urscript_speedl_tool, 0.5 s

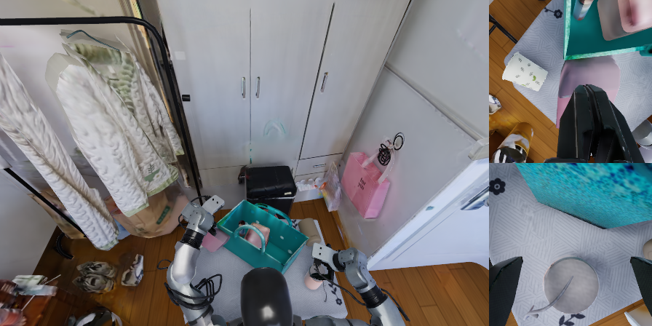R 261 871 297, -49 85 20, 36 -1 93, 81. L -109 786 404, 29 93 23, 76 -8 -64, 0. Camera 1039, 0 74 67, 100 -1 0

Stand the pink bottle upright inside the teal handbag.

speedl(in_tool([-0.084, -0.012, 0.006, 0.10, -0.21, 0.02]), a=5) # right
rq_move(0) # right
speedl(in_tool([-0.012, -0.005, -0.006, 0.00, 0.00, -0.01]), a=5) # left
rq_move(255) # left
